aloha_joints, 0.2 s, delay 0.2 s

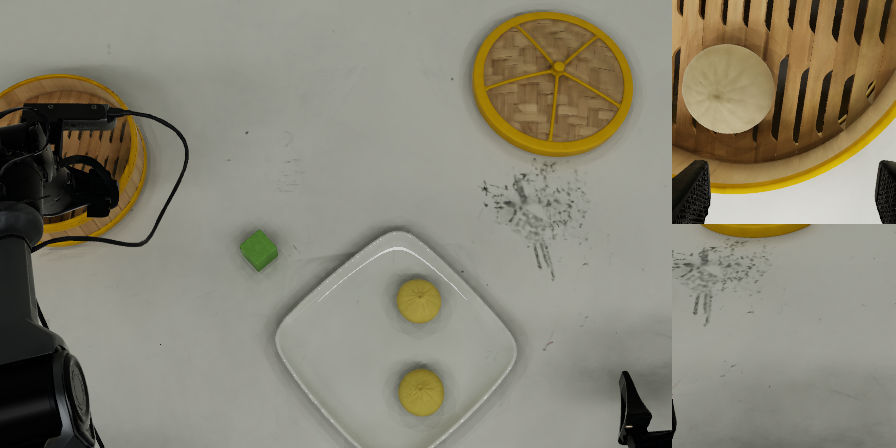R joints 2 1 1 1 27 -1, 165 -288 103, 90 6 -44, 7 -100 0, 100. L joints 12 103 -78 2 57 12, 382 397 101, 19 8 -98, 2 -100 -8, 71. Camera 8 82 1013, 35 0 -94, -1 -100 0
[0.208, 1.802, -1.368, 0.030, 1.003, 0.211, 0.71, 0.030, 0.025, 0.023, 0.013, 0.474, -0.020, 1.00]

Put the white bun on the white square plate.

[0.271, 1.837, -1.473, 0.023, 1.029, 0.249, 0.71, 0.030, 0.025, 0.023, 0.013, 0.474, -0.020, 1.00]
